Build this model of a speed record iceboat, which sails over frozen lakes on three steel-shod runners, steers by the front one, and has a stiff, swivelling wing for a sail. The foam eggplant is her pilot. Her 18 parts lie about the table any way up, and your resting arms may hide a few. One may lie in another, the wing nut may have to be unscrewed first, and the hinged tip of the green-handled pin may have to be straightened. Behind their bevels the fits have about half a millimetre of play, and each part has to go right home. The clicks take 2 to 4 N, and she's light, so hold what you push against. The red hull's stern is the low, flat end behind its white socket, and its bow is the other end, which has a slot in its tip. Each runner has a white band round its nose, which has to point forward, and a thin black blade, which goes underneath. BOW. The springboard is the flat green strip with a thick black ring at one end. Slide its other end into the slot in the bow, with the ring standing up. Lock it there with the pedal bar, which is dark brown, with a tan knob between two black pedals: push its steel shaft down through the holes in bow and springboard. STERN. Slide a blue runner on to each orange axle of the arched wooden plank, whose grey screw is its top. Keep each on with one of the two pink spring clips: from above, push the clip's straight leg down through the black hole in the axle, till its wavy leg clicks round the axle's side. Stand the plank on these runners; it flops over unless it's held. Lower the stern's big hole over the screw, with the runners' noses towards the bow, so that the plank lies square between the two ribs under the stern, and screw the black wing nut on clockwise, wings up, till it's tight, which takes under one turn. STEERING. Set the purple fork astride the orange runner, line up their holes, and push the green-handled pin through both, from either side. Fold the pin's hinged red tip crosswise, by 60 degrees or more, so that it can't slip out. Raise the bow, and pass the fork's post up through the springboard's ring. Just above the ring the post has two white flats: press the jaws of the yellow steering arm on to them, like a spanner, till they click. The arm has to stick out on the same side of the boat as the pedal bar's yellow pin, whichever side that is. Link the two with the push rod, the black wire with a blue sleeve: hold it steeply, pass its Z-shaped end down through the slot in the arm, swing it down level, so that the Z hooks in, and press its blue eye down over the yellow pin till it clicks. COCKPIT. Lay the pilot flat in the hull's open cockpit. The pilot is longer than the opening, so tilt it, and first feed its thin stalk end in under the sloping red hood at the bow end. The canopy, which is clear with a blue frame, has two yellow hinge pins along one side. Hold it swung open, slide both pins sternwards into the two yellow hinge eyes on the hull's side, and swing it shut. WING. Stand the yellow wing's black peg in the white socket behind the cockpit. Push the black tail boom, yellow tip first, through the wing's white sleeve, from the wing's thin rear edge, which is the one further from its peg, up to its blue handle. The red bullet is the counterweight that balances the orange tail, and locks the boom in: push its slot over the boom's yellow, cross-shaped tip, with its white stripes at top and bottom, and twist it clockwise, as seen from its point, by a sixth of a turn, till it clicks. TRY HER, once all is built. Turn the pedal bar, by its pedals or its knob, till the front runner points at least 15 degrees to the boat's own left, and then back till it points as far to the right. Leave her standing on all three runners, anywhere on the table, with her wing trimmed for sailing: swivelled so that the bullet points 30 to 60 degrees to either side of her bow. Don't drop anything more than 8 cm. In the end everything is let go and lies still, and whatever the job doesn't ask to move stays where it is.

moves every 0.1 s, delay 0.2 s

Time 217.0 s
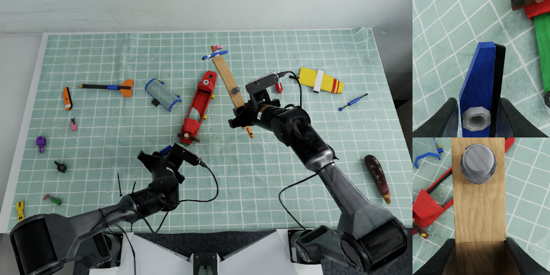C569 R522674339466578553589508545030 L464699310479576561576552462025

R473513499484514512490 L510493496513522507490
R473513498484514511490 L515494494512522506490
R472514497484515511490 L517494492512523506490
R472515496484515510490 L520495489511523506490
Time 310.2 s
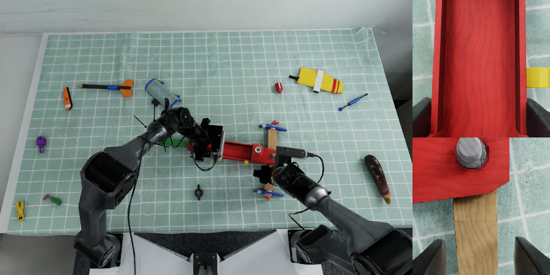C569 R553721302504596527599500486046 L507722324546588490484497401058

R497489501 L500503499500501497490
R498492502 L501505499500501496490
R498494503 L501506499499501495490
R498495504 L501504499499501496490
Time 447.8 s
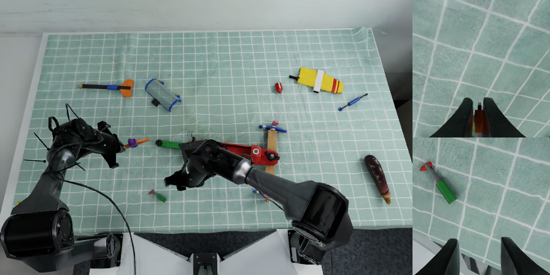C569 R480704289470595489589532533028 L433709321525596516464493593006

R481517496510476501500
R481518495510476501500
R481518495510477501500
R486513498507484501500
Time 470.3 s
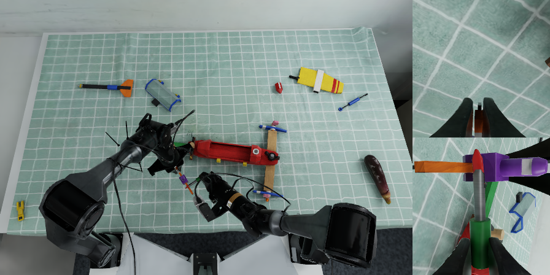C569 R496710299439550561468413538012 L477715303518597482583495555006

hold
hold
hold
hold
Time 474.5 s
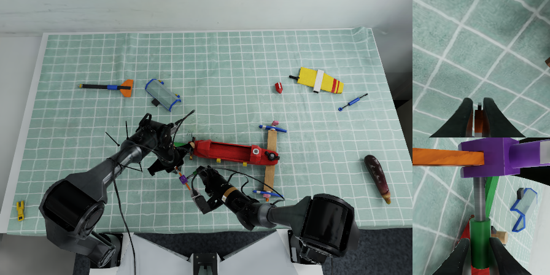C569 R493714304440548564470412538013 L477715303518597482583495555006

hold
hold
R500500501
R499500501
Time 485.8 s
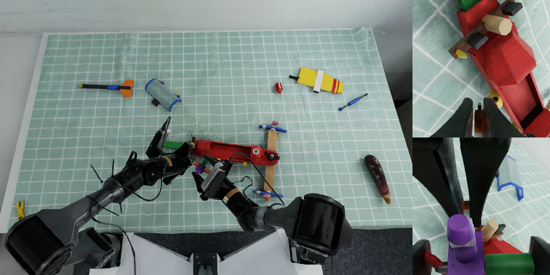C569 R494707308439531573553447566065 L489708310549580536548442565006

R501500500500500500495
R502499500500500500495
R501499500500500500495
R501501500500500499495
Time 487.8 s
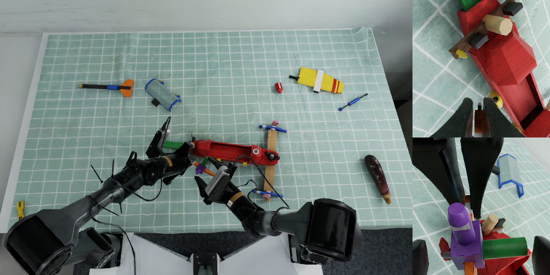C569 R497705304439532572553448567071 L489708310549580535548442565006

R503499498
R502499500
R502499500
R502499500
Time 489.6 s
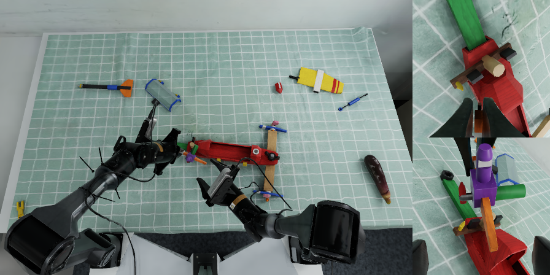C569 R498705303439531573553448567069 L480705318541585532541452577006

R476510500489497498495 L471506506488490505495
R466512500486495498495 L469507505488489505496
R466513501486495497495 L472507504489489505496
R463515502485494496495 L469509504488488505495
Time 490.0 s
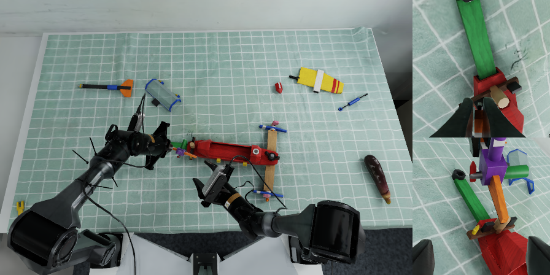C569 R491706303438539568551455573061 L469705321533591525532464588006

R460515504484493495495 L466511504487487506496
R465513504486493495495 L469511502488489505496
R465512507485491493495 L467514501488488505496
R463511510484490492495 L464517501487487506496
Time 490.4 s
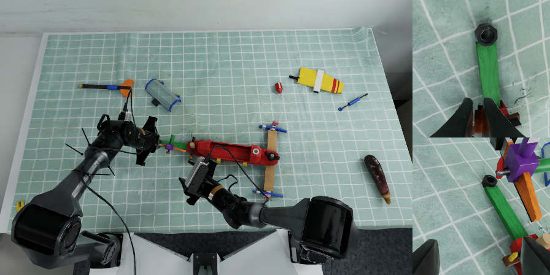C569 R479710304436552557546466582053 L459708324525595519522475594006

R470509509487492493495 L470515500488489505496
R475507511488492492495 L470520499488489505496
R478507515487491491495 L469525498488488504496
R481506516487492492495 L471526497489489504496
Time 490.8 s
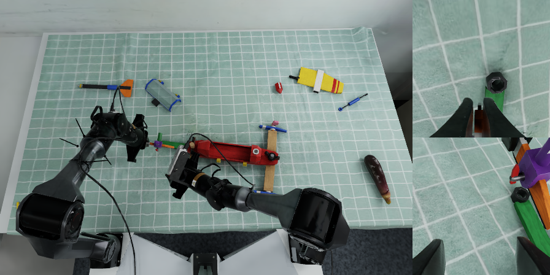C569 R470712306436562545538475589047 L451712326519597513512485598006

R487506523486492489495 L470514491490489503496
R491506529485491486495 L468503485492489503496
R501507533486493484495 L469491476494489502495
R510507531488494484500 L472484470495490501495
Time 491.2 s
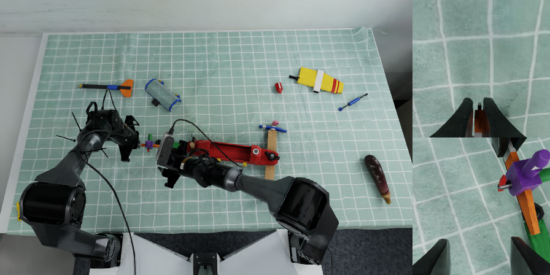C569 R463713313438573530528485595039 L441717326514599506500493600006

R514508526490495486500 L477481468496491500496
R512507518493497489500 L484486474496494500496
R512508515494498491500 L488493477497495500496
R512508515494498491500 L490498479497496500496
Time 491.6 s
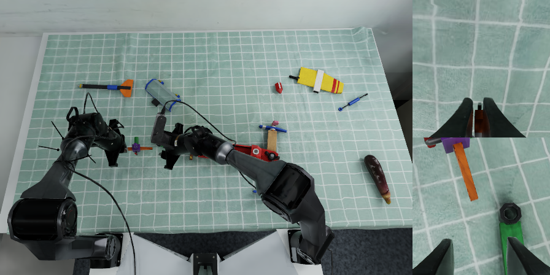C569 R464714323449584516519494598036 L432711319513599506489495599006

R513508515494498491500 L491500479497496500496
R513508514495499492500 L492500481497496499495
R512507512496499493500 L494500483497497499495
R510505510497500494500 L495500485496498499496
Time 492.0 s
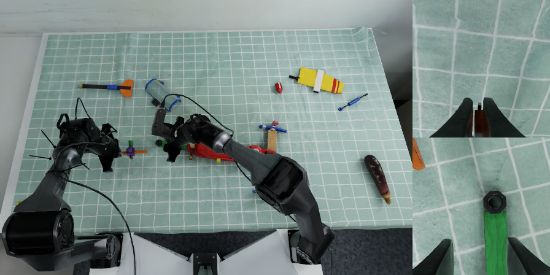C569 R467716327455589510517497599036 L429710315512599507485495599006

R507506507498500496500 L498501488496499500496
R504508506498500497500 L499502490496499500496
R503510505498500497500 L500502491497500500496
R502509505498500497500 L500502491497500499496
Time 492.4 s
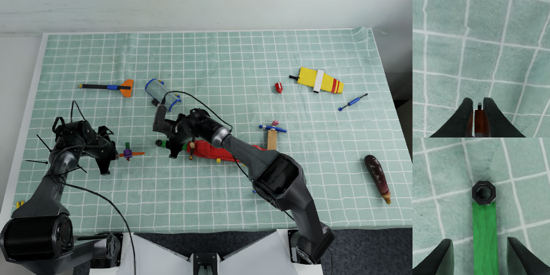C569 R468718329458590508516498599036 L428710314512599507483495598006

R503506504 L500502491497500499496
R504503503 L500501492
R504502503 L500500495
R504501503 L500500498
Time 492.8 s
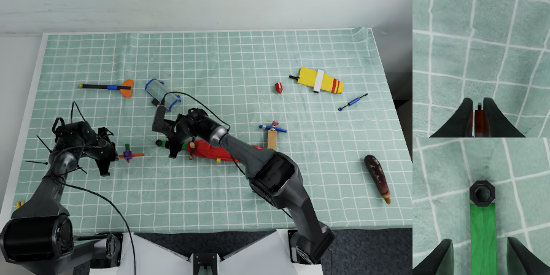C569 R467720330459591507515499599036 L428710312513599505483497598006

R504501503
R504501503
R504501502
R503501502
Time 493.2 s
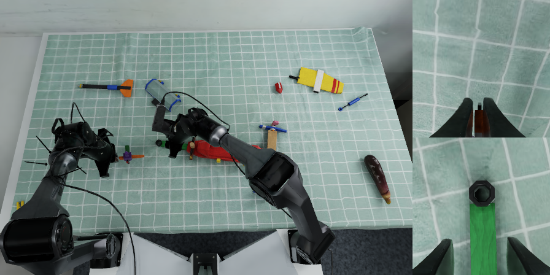C569 R468720330459591507515499599036 L428710312513599504483498599006

hold
hold
hold
hold
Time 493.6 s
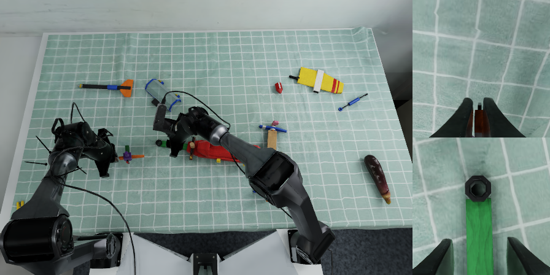C569 R468720330460592507515500599036 L428710312513599504483498599006

R496506500
R493511501
R493510501
R492510500501500502500
R491508501
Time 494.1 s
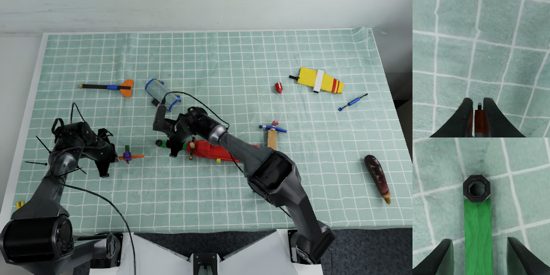C569 R468722331461592506516501599036 L428710312513599504483498599006

R490507501
R491509499
R491507499
R490506499
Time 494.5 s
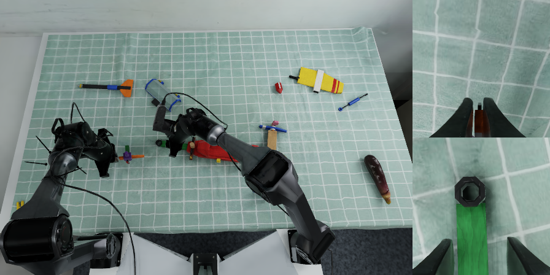C569 R467726332461592507517500599036 L428710312513599504483498599006

R490505499
R490503499
R491501499
R492499499
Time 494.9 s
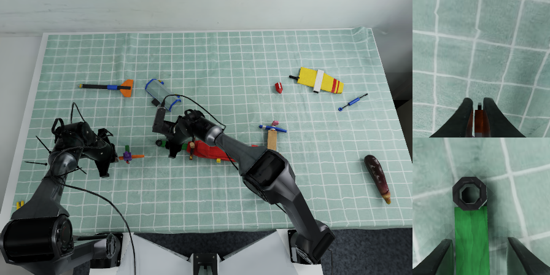C569 R467729332461592506517500599036 L428710312513599504483498599006

R493497499
R493497499
R493498499
R494498499
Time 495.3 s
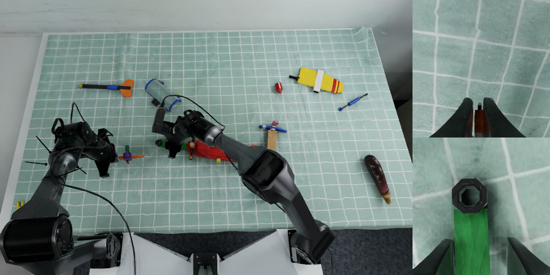C569 R466729332461592507517500599036 L428710312513599504483498599006

R496498499
hold
hold
hold
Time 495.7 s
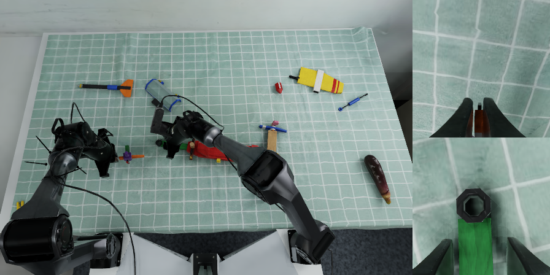C569 R465728332460591507516500599036 L428710312513599504483498599006

R500500500500500500474
R500500500500500500474
R500500500500500500487
R501500500500500500488
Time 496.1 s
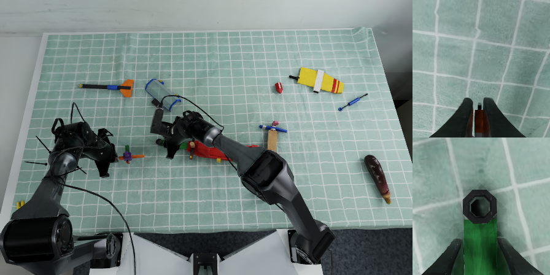C569 R465728332460591507516500599021 L428710312513599504483498599006

R501500500500500500488
R500500500500500500488
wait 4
R500495500500500501490
R501491500501500503490
R501483499501500505490
R500475499502500507490
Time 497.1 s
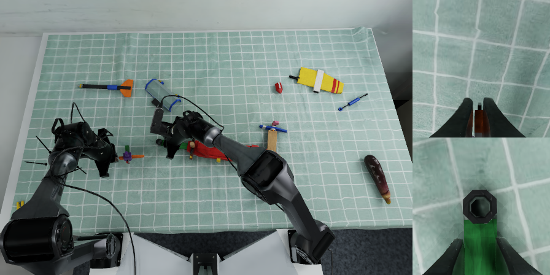C569 R465728331459591507516500599021 L428710312513599504483498599006

R501470501502500509490
R503468502502501510490
R504468503502501510490
R504469503502501509490
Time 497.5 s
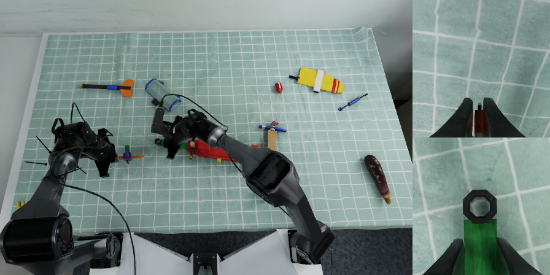C569 R464722330453588507515500599021 L428710312513599504483498599006

R505470502502501509490 L501501500
R506470501502501509490 L502501501
R506474501502501508490 L507505507500501501496
R505478501502501507490 L512509512500502501495
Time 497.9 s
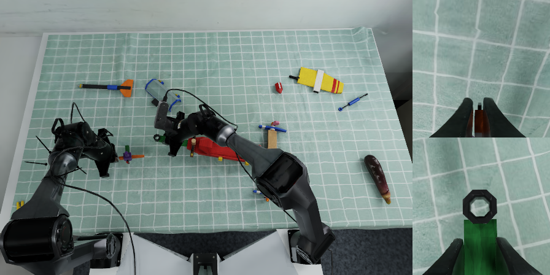C569 R465714330445583508515500599021 L428710312513599504483498599006

R504485502501501504490 L516512517500503500496
R503491502 L517512522501504501496
R503495502 L518512524502504501496
R503495502 L519512524502504500496
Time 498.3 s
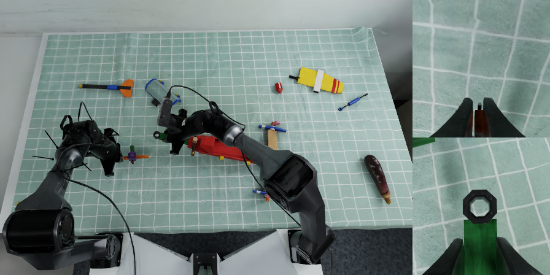C569 R466708330440580509515500599021 L432714314513599501487500599006

R502495502 L518512524502503500496
R502495502 L518512524502503500496
R502496502 L519512524502503500496
R502497502 L520511524501504500496
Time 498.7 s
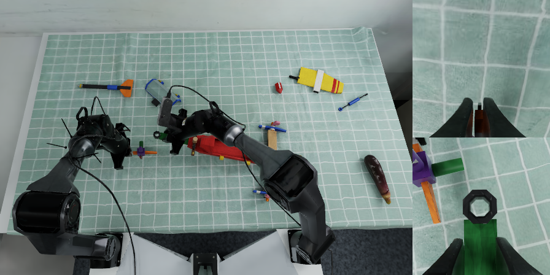C569 R466708330440579509515500599021 L438718320513599501492500600006

R502498501 L514507518
L513506516
L512506515502501500496
L513507516502502500496
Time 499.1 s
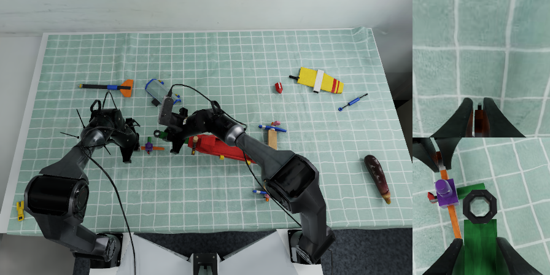C569 R466707331439579510516500599021 L442721325513599500496501600006

L510504513
L509502512
L509501511
L510501511
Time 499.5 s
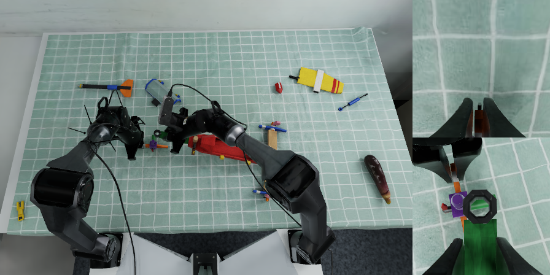C569 R466707331439579510516500599021 L445723328512599500497500600006

L509501510
L509501510
L509500510
L507500508
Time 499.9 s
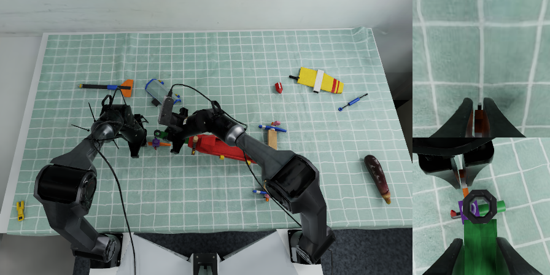C569 R466707331439579510516500599021 L447724330513599500497500600006

L505499506
L503500505
L502500505
L502500504
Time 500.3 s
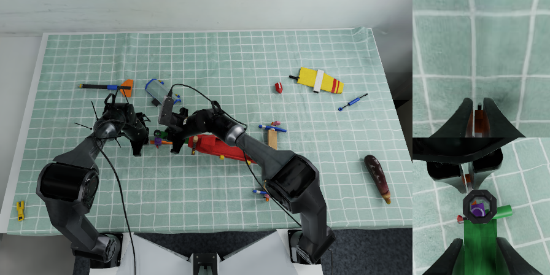C569 R466707331439579510516500599021 L449724331513599501497499600006

L502499504
L502499504
L501500503
hold
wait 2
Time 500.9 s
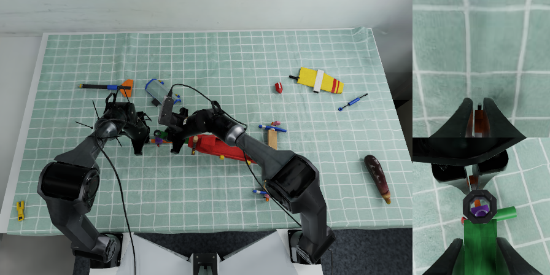C569 R466707331439579510516500599021 L449724332513599501497499600006

hold
L500496499
L499493498
L499490498
L498488497
L498489498
L498491499
L498494499
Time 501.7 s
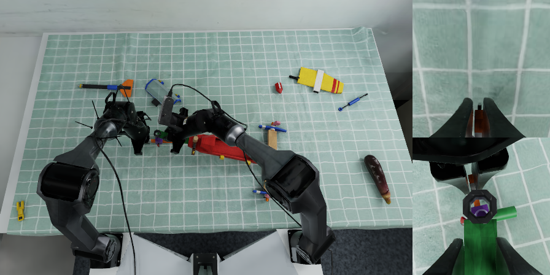C569 R466707331439579510516500599021 L450722332513599501497499600006

L498494499
L498494499
L498494499
L499496499
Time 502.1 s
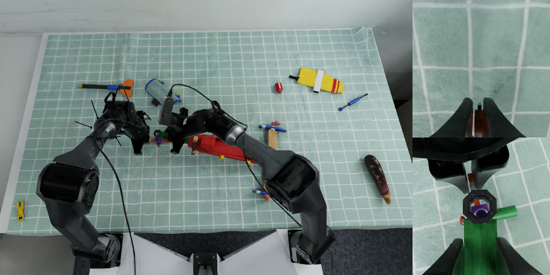C569 R466707331439579510516500599021 L450722332513599501497499600006

L499498499
hold
hold
hold
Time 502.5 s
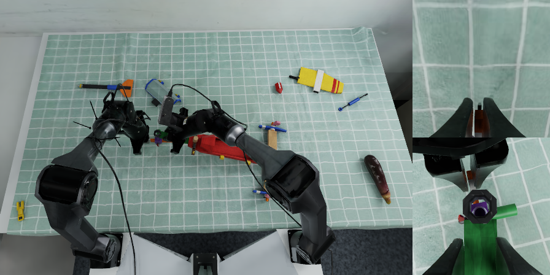C569 R466707331439579510516500599021 L449721332513599502497499600006

hold
L499500499500500500514
L499500499499500500496
L499498499499500500493
L499496499
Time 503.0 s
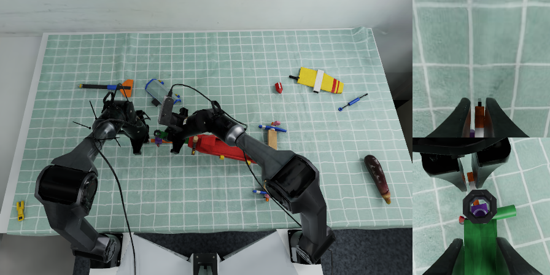C569 R466707331439579510516500599021 L449720332513599502497498600004

L500493500
L500500500
L500500500
hold
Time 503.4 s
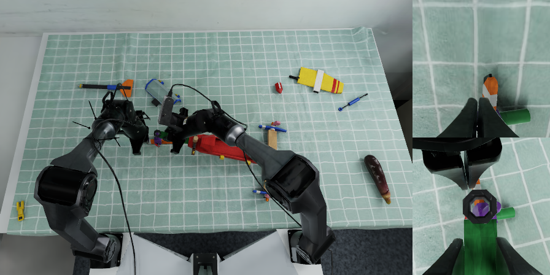C569 R466707331439579510516500599021 L449719331513599501497500600000

hold
L500503502496500498510
L499505504492500496510
L499507505489501494516
L500509505488501492510
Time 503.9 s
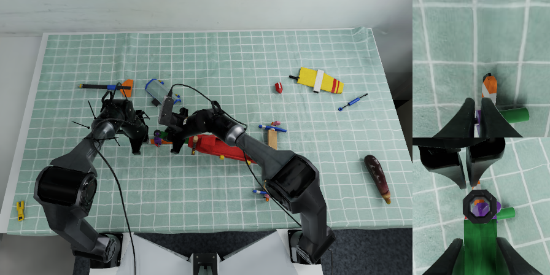C569 R466707331439579510516500599021 L449719332514599499497502600009

L502509504487501492500
L502508503490501493500
L502507503493500493500
L502508503495499493500
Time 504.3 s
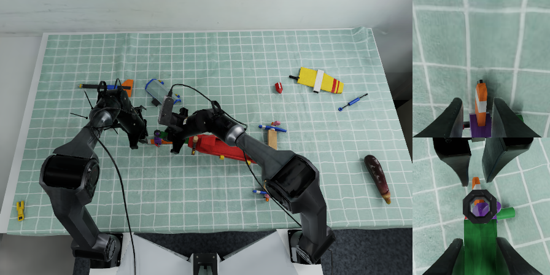C569 R466707331439579510516500599021 L448721333521597487498514599019

L502507503497499494500
L502506502498500496500
L502504501
L502503500
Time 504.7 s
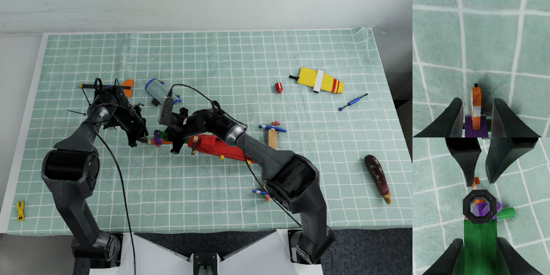C569 R466707331439579510516500599022 L448722334526595484497517599019

L502503500
L502503500
L502503500
L501502500
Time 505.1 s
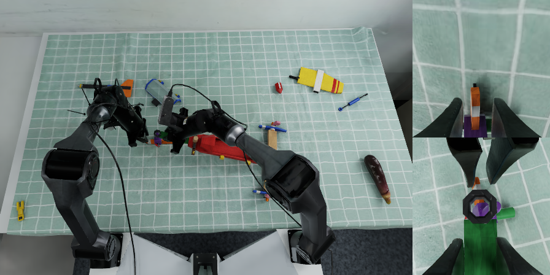C569 R466707331439579510516500599022 L449722334527595484498517598019

hold
hold
hold
L501503499499500500500
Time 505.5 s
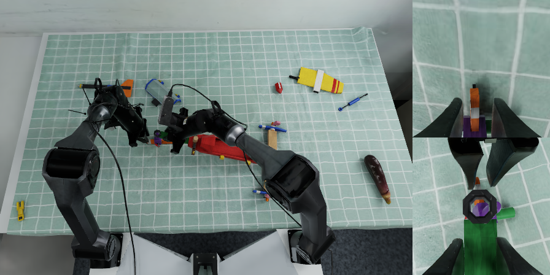C569 R466707331439579510516500599022 L449723334527595483498518598019

L502507498498500500500
L502509497497500500500
L503509497497501500500
L503509497497501500500
L503507498
L503507498498501500500
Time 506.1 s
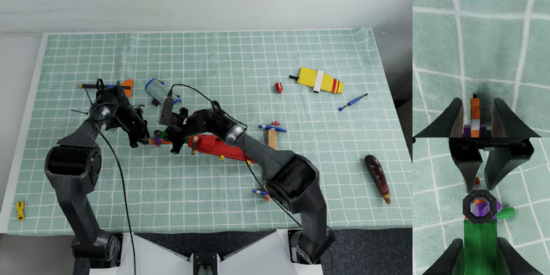C569 R466707331439579510516500599022 L449726334528594480498521598019

L504506497498501500500
L504504498
L504502499
L503501499
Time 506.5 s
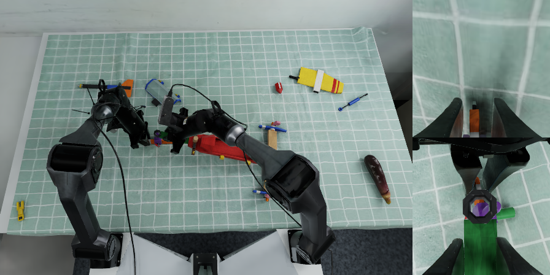C569 R466707331439579510516500599022 L449728333528594478498523597019

L503500499
L502500499
L502500499
L502500499
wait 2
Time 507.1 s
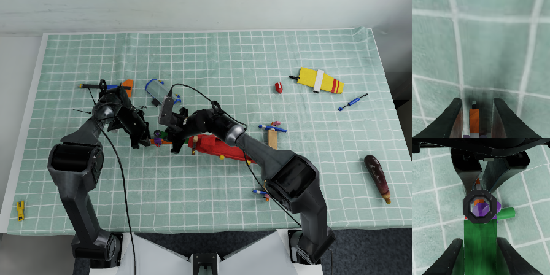C569 R466707331439579510516500599022 L450728333528593478499524597019

L500500499500500500482
L500500500500500500482
L500500500500500500494
hold
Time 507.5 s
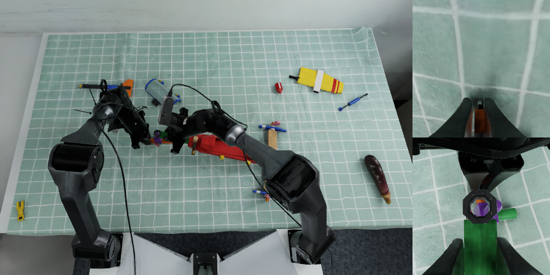C569 R466707331439579510516500599022 L450728333527593477499524597006

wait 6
L500499500
L500497500501500501496
L500495499506500503495
L499493499511500505495
L498492499516501507496
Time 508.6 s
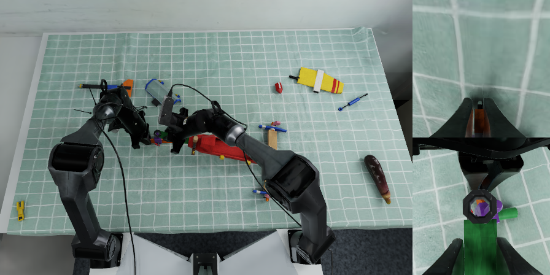C569 R466707331439579510516500599022 L450728332527594478499523597006

L497492501519501509495
L497493502517500508495
L497494503515500507495
L497495503510500504495
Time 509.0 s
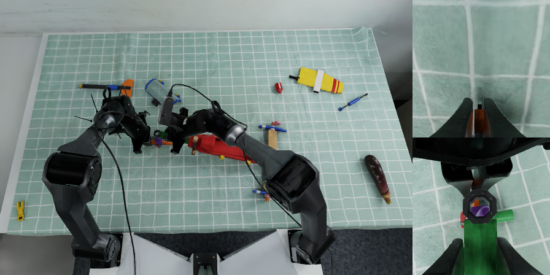C569 R466707331439579510516500599022 L451726331521597491500509600006

L497496503506500503495
L497497503504499502495
L497497503503499501495
L497497502
